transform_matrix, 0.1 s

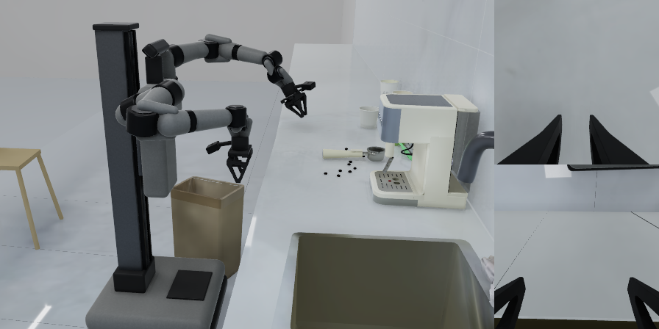R 308 -190 -15, 0 -1 -100, 3 100 -1, 89. L 511 240 88, 51 -11 -85, -48 -86 -18, 23. Camera 484 -1691 573, -9 93 -34, 99 10 0
right matrix: -0.999 0.032 0.000 0.308 0.032 0.999 -0.015 -0.190 0.000 -0.015 -1.000 -0.015; gripper: 0.089
left matrix: 0.714 -0.483 0.508 0.511 -0.502 -0.858 -0.110 0.240 0.488 -0.177 -0.855 0.088; gripper: 0.023

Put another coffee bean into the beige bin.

left matrix: 0.650 -0.504 0.568 0.578 -0.522 -0.840 -0.148 0.185 0.552 -0.201 -0.809 0.085; gripper: 0.025
